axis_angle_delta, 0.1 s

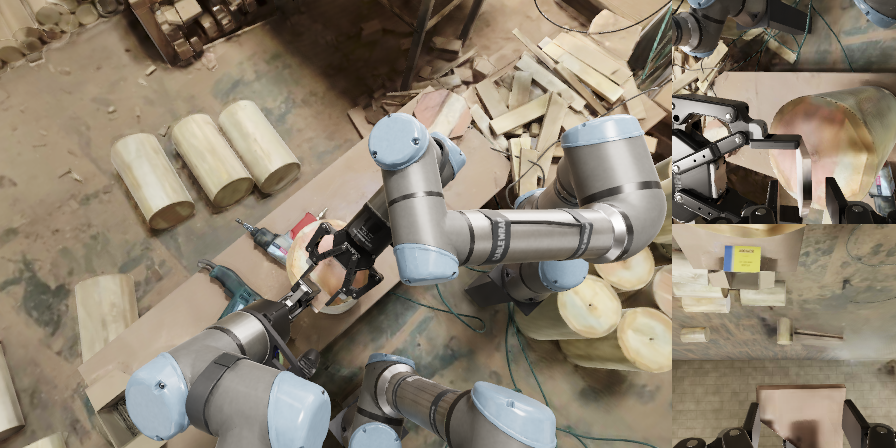R 327 198 525, -6 92 -40, -100 -7 0, 59. L 325 221 546, 4 -57 -82, -5 82 -57, 35. Camera 247 224 1224, 20 -17 -96, -65 -76 0

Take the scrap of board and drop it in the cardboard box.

right position: 0.0 0.0 0.0; gripper: 3.0
left position: 0.0 -0.3 -0.4; rotation: 0.08 -0.91 -0.40 0.1; gripper: 3.0
